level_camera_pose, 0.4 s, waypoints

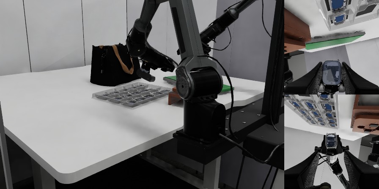R 178 127 1102, -72 48 -50, 65 23 -73, 49. L 104 174 1051, 58 45 68, -65 -24 72, 36. Camera 302, 0 27 96, 100 0 0
R545532525428548450565523427049 L526544513558545568435476572036

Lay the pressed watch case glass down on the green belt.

R545532525428548450565523427050 L526543513559545567435476572031
